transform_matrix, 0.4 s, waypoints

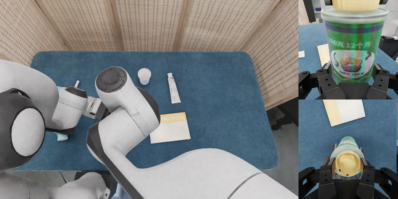R 315 116 223, -1 0 -100, -100 0 1, 44. L 316 114 109, -15 -93 -34, -99 16 0, 65. Camera 170 14 861, 34 4 -94, 15 -99 2
right matrix: -0.005 -1.000 -0.006 0.315 -1.000 0.005 0.003 0.116 -0.003 0.006 -1.000 0.223; gripper: 0.044
left matrix: -0.057 -0.987 -0.150 0.316 -0.335 0.161 -0.928 0.114 0.941 -0.003 -0.340 0.109; gripper: 0.065

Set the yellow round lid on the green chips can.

right matrix: -0.005 -1.000 -0.004 0.315 -1.000 0.005 0.004 0.116 -0.004 0.004 -1.000 0.223; gripper: 0.010
left matrix: -0.057 -0.987 -0.151 0.316 -0.333 0.161 -0.929 0.114 0.941 -0.003 -0.338 0.109; gripper: 0.025
